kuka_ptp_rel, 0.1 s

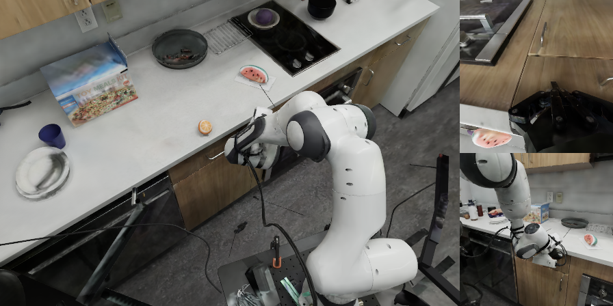R joints -10 45 16 -120 24 205 -44, 687 15 115, 62 2 -79, -24 96 -17, 0. Camera -86 351 1239, 51 -17 -84, -32 -95 0

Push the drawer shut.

PTP_REL {A1 0.31, A2 -2.08, A3 -0.51, A4 -1.77, A5 0.75, A6 -1.83, A7 -0.11}
GRIP(40.4)
